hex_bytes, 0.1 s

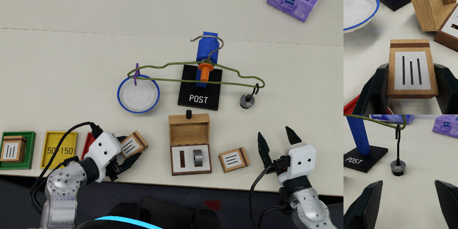R 224 643 197, -20 21 96, 98 1 21, 59. L -91 671 175, 67 51 53, 62 -1 -78, 42. Camera 712, 0 94 35, 100 0 0

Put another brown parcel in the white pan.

8008008008008008004A08767527D98097F57E48AC
